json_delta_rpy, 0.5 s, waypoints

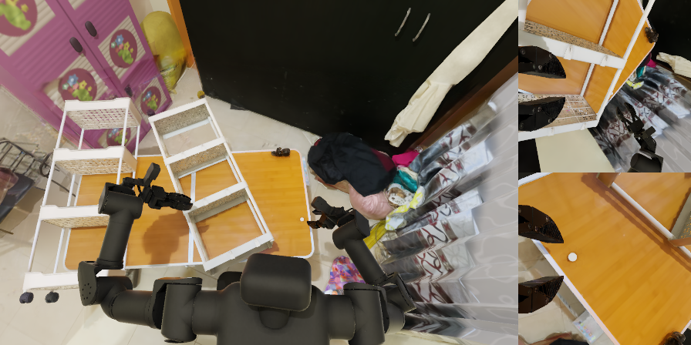R 386 -215 104, 22 38 -90, 86 -51 0, 48. L 372 327 323, 3 -79 -62, -73 -44 52, 28. Camera 46 45 1427, 39 0 -92, 3 -100 1

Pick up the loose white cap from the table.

{"right": {"position": {"x": 5.4, "y": 24.2, "z": -41.2}, "rotation": {"roll": -8.9, "pitch": 5.2, "yaw": 0.0}, "grip": 0.38}, "left": {"position": {"x": 0.4, "y": 1.7, "z": -2.1}, "rotation": {"roll": -1.9, "pitch": 3.2, "yaw": -5.0}}}
